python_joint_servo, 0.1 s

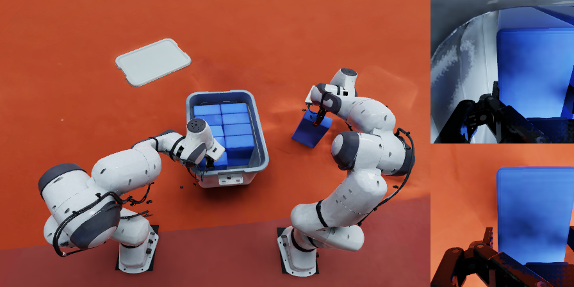R joints -21 16 8 -108 -3 123 104, 598 -536 203, -1 0 -100, 88 -47 -1, 87. L joints -19 -16 -27 -147 -17 143 48, 327 42 213, 10 -17 -98, 99 12 8, 71. Camera -179 42 1210, 52 -1 -86, 2 -100 3
right.servo_j([-0.373, 0.281, 0.139, -1.885, -0.049, 2.149, 1.808])
right.gripper.move(0.087)
left.servo_j([-0.337, -0.276, -0.469, -2.571, -0.295, 2.493, 0.846])
left.gripper.move(0.071)

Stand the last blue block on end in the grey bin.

right.servo_j([-0.372, 0.278, 0.139, -1.883, -0.049, 2.147, 1.811])
left.gripper.move(0.031)
